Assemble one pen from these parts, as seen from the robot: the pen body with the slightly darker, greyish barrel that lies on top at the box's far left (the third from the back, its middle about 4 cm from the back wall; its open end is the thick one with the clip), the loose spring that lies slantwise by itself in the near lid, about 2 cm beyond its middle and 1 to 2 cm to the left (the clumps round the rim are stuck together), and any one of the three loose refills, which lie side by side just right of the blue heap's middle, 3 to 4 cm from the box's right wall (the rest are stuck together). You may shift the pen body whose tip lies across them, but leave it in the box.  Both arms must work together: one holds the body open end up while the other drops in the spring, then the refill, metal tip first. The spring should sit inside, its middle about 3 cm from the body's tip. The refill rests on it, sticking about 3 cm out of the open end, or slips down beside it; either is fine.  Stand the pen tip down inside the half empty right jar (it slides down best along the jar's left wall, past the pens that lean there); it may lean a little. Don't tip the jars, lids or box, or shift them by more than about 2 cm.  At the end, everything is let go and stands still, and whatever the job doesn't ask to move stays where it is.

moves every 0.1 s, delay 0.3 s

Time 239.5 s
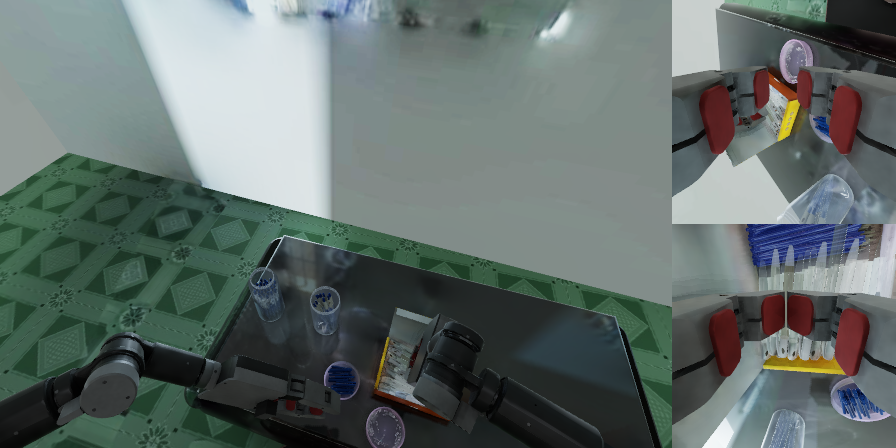C549 R557720322505597524452523415005e589621250 L500692290577564495436577503035e378619252 E500548

hold
hold
hold
hold
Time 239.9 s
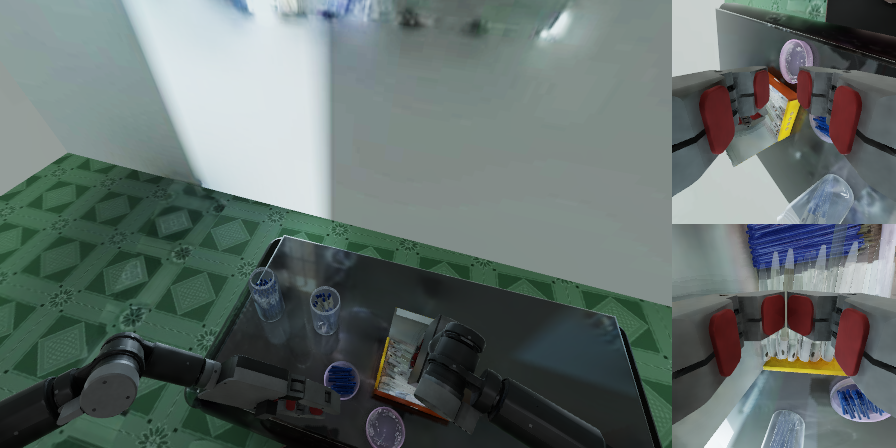C549 R557720322505597523452523415005e590622250 L500692290577564495436577503035e378619252 E500548

hold
hold
hold
hold
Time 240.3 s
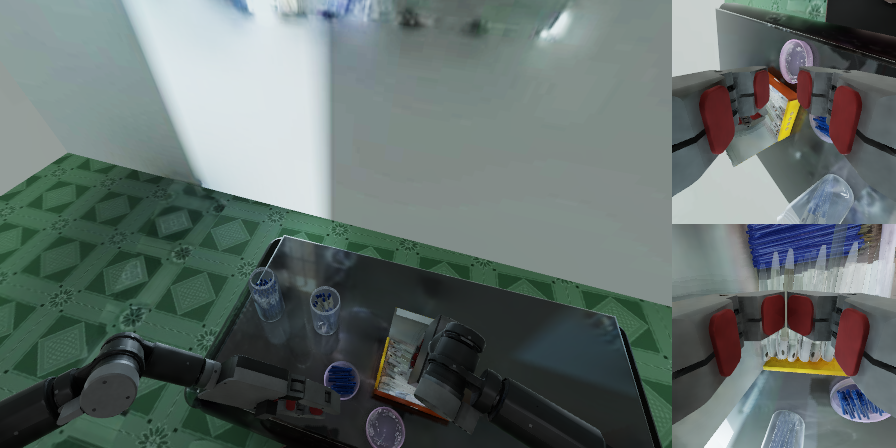C549 R557720322505597523452523415005e590622250 L500692290577564495436577503035e378619252 E500548

hold
hold
hold
hold
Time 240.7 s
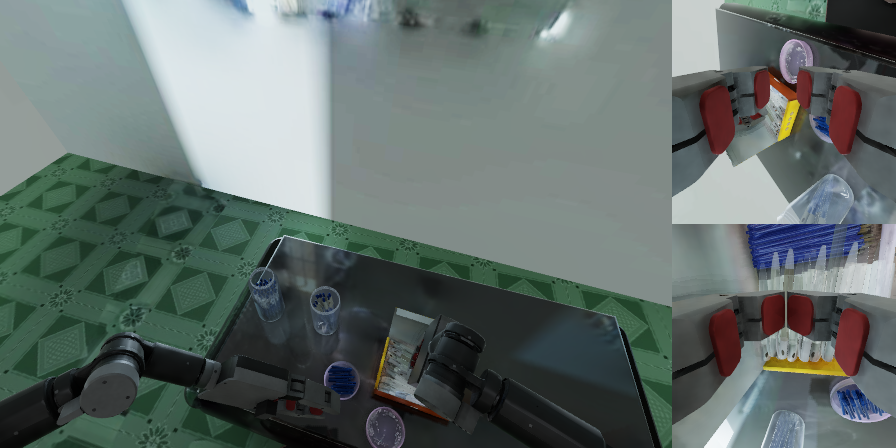C549 R557720322505597523452523415005e590622250 L500692290577564495436577503035e378619252 E500548

hold
hold
hold
hold
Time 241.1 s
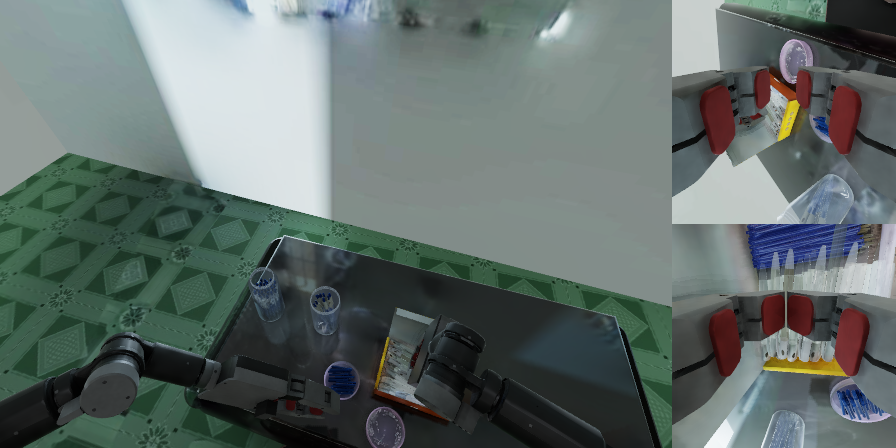C549 R557720322505597523452523415005e590622250 L500692290577564495436577503035e378619252 E500548

hold
hold
hold
hold
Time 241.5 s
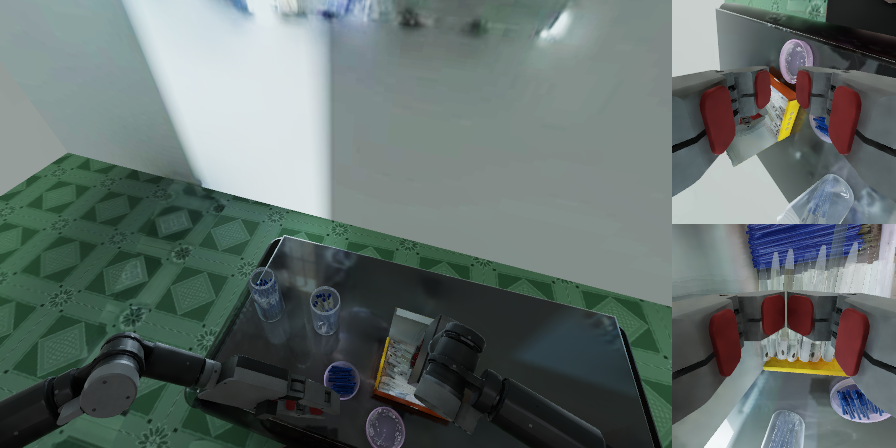C549 R557720322505597523452523415005e590622250 L500692290577564495436577503035e378619252 E500548

hold
hold
hold
hold
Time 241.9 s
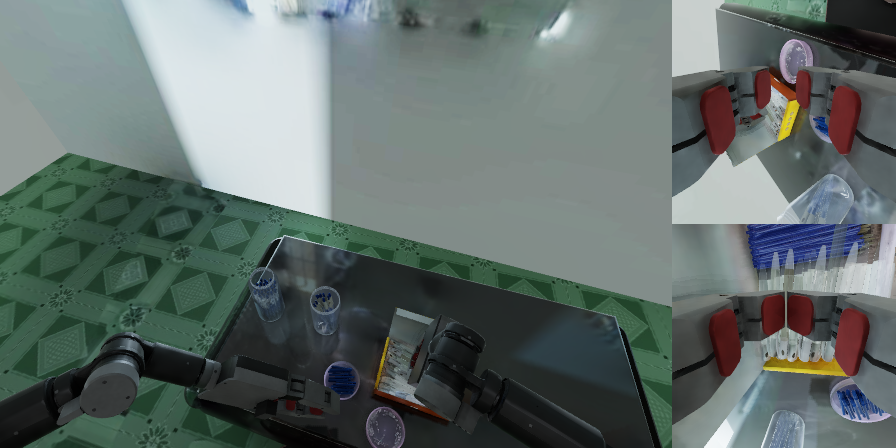C549 R557720322505597523452523415005e590622250 L500692290577564495436577503034e378619252 E500548

hold
hold
hold
hold
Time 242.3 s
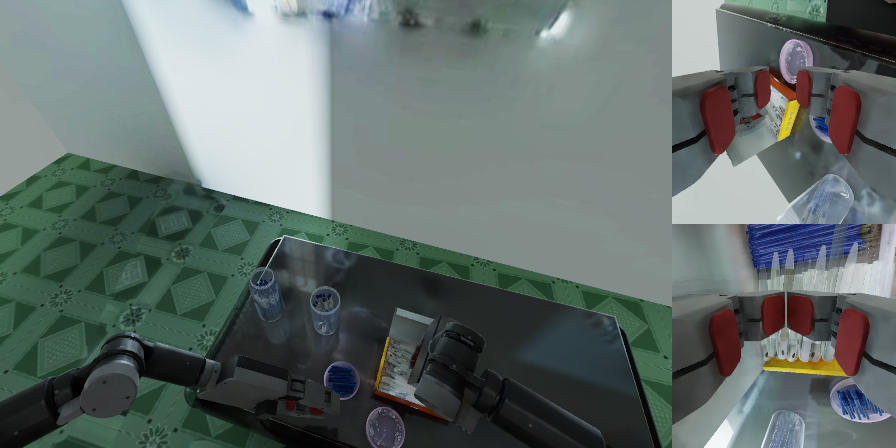C549 R557720322505597523452523415005e590622250 L500692290577564495436577503033e378619252 E500548

hold
hold
hold
hold
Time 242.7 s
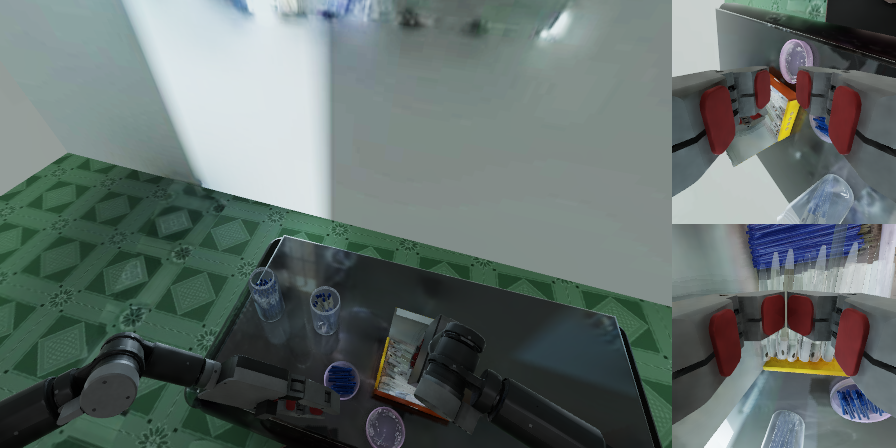C549 R557720322505597523452523415005e590622250 L500692290577564495436577503033e378619252 E500548

hold
hold
hold
hold
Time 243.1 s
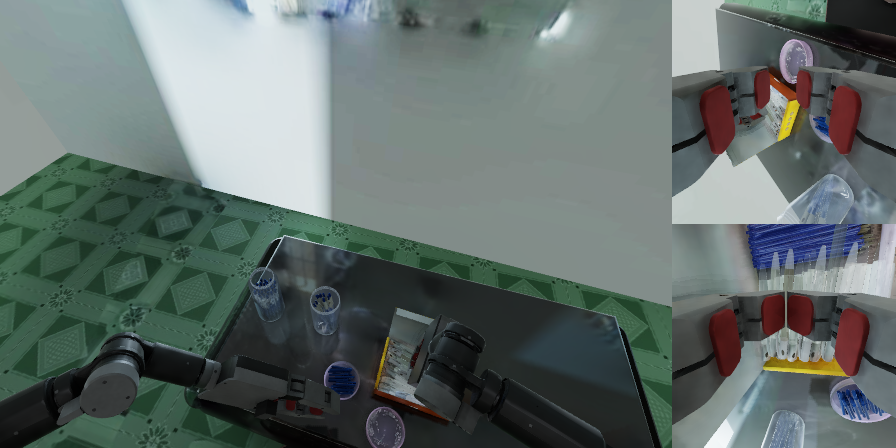C549 R557720322505597523452523415005e590622250 L500692290577564495436577503032e378619252 E500548

hold
hold
hold
hold
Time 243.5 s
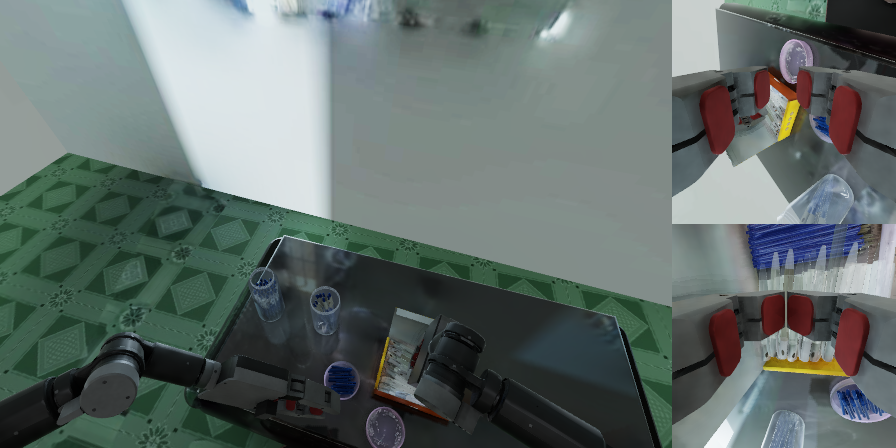C549 R557720322505597523452523415005e590622250 L500692290577564495436577503032e378619252 E500548

hold
hold
hold
hold
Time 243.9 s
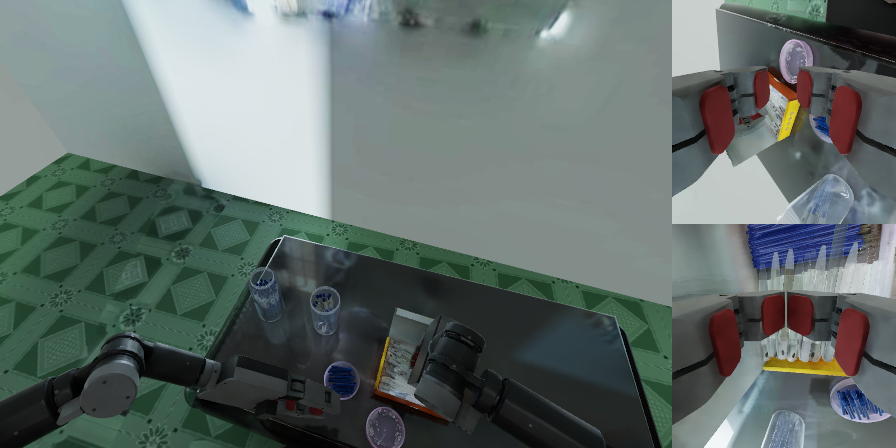C549 R557720322505597523452523415005e590622250 L500692290577564495436577503034e378619252 E500548

hold
hold
hold
hold
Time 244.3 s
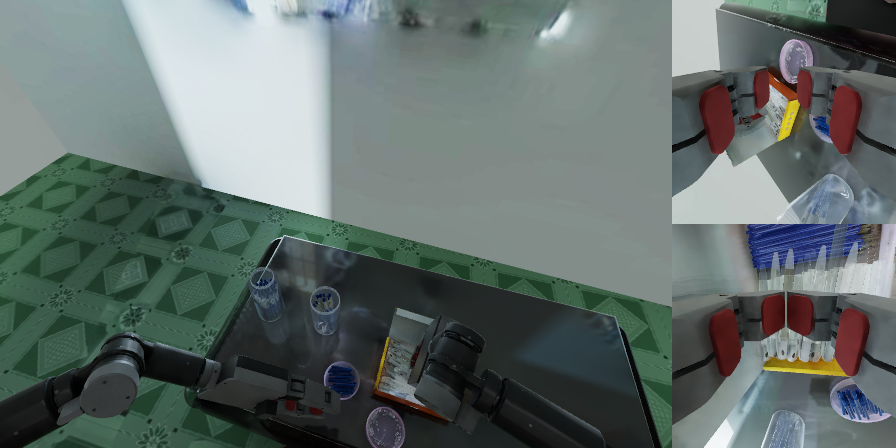C549 R557720322505597523452523415005e590622250 L500692290577564495436577503034e378619252 E500548

hold
hold
R497500501
R495500503
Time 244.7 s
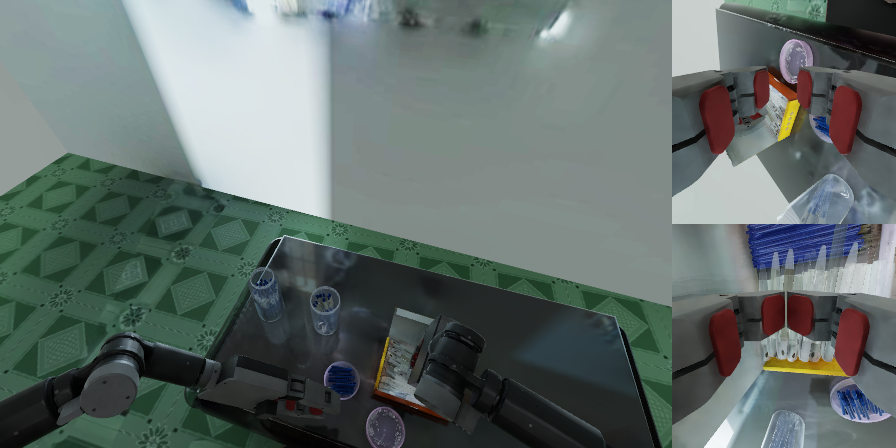C549 R557720322505597523452523415005e589621250 L500692290577564495436577503034e378619252 E500548

R495501503
R495501503
R495501502
R496500502
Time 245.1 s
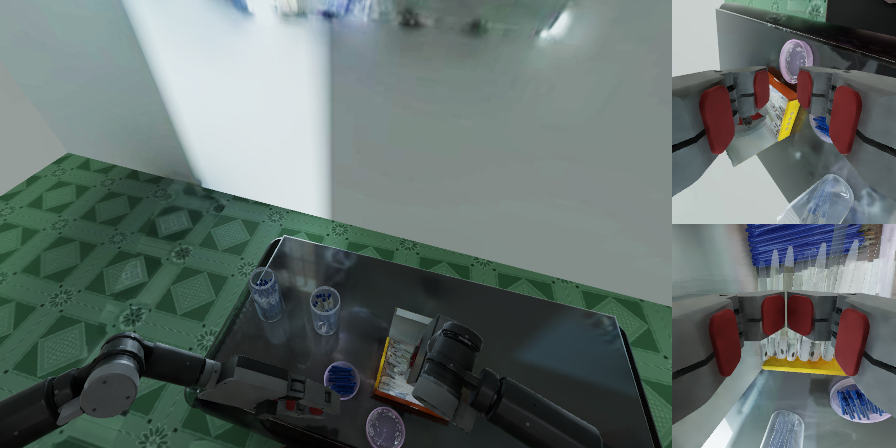C549 R556720322505597523453523415005e589621251 L500692290577564495436577503035e378619252 E500548

R497500502
R497501502
R497501502
R497500501
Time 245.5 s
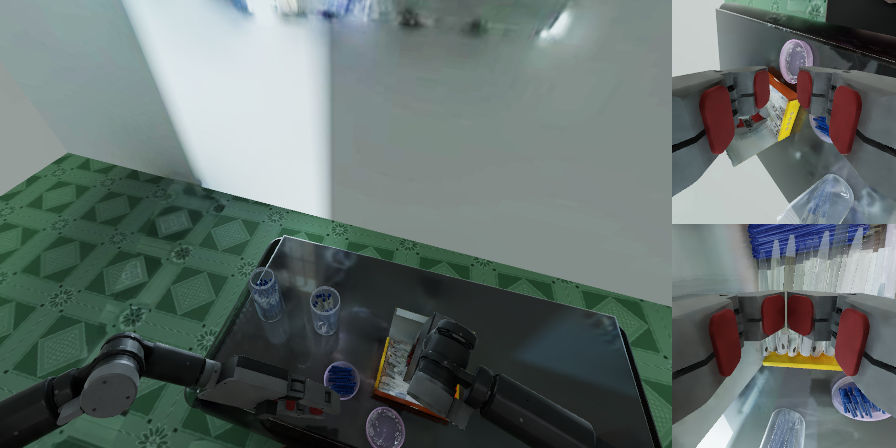C549 R555720323505597524453523415005e587620252 L500692290577564495436577503035e378619252 E500548

R497500501
R498500501
R498500501
R498501501
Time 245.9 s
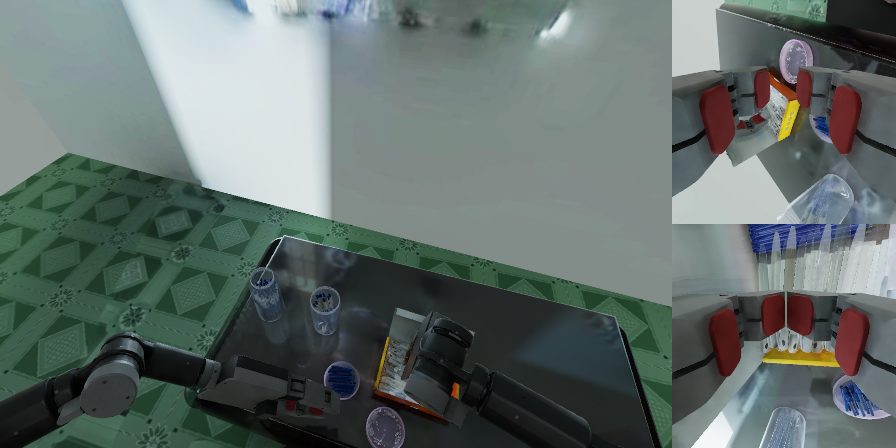C549 R554721324505597524453523415005e586620253 L500692290577564495436577503034e378619252 E500548

R498501502
R499501501
R500501500
R501502499
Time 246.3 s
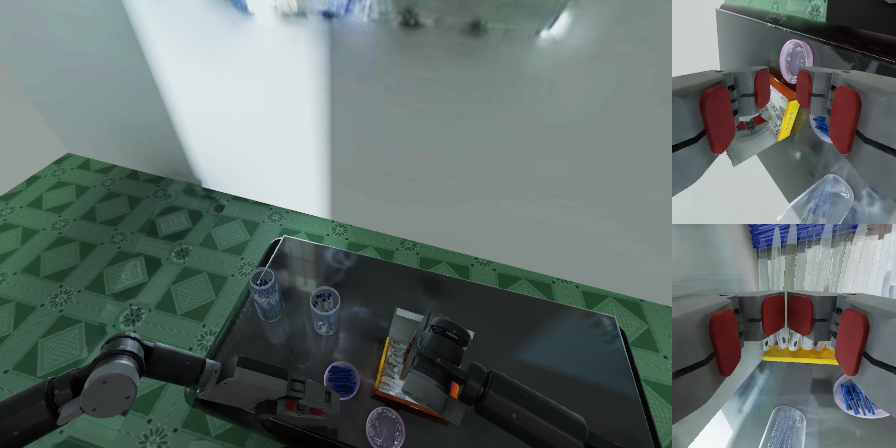C549 R553721325505597524453523415005e586620253 L500692290577564495436577503035e378619252 E500548

R501502499
R501503499
R501502500
hold
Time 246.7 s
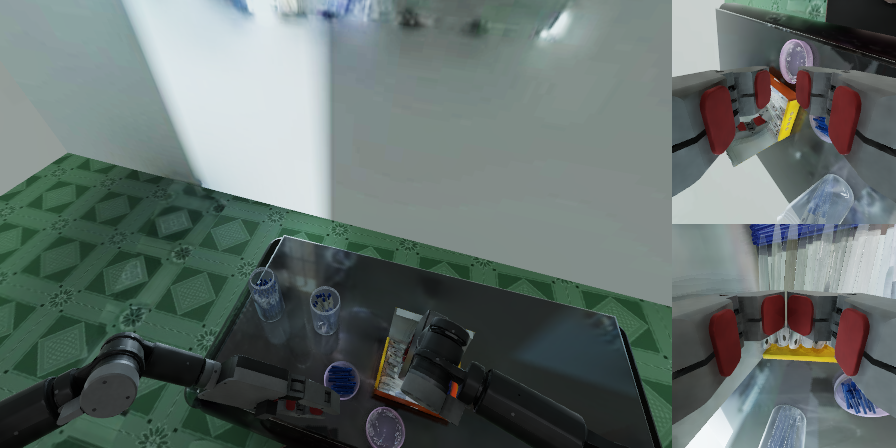C549 R552721325505597524453523415005e586619254 L500692290577564495436577503034e378619252 E500548

hold
hold
hold
hold
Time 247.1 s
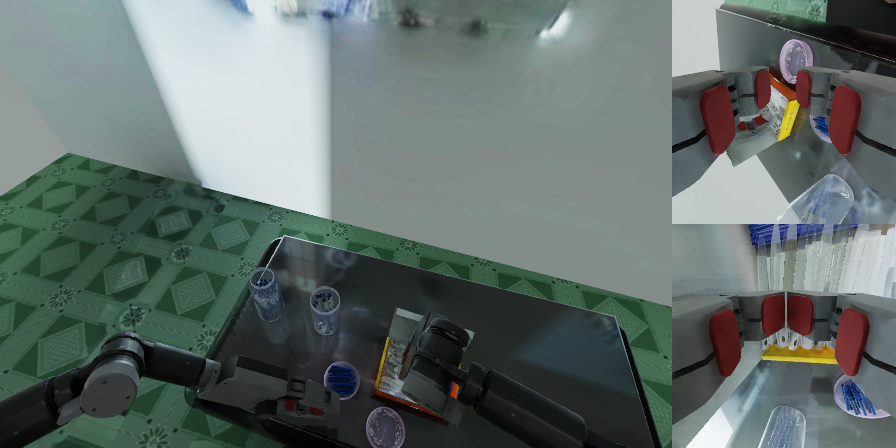C549 R552721325505597524453523415005e586619253 L500692290577564495436577503034e378619252 E500548

hold
hold
R500501499
R500502500
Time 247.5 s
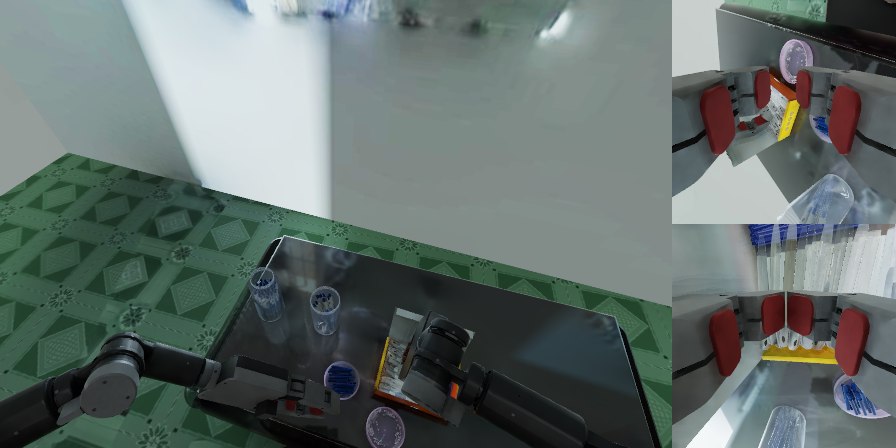C549 R552721325505597524453523415005e586619253 L500692290577564495436577503033e378619252 E500548

hold
hold
hold
hold
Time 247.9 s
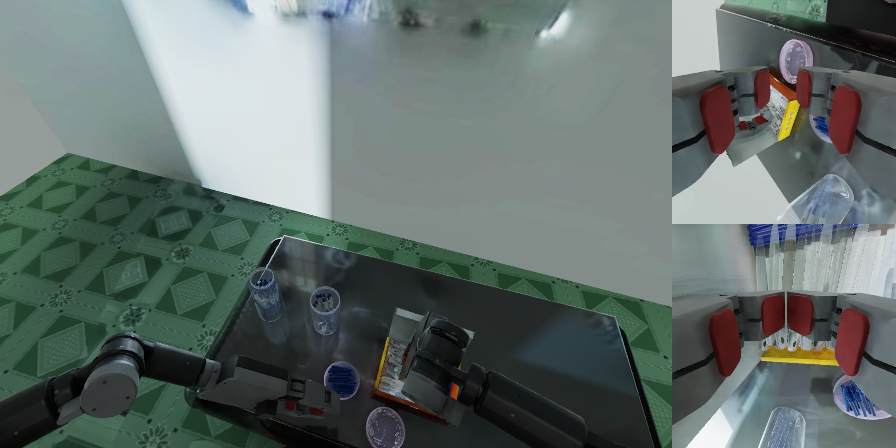C549 R552722325505597524453523415005e586620253 L500692290577564495436577503033e378619252 E500548

hold
hold
hold
hold
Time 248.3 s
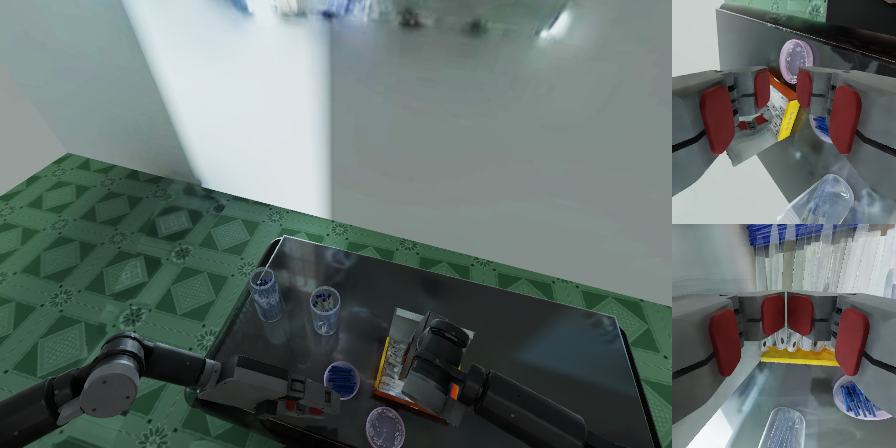C549 R553722325505597524453523415005e586620253 L500692290577564495436577503033e378619252 E500548

hold
hold
hold
hold
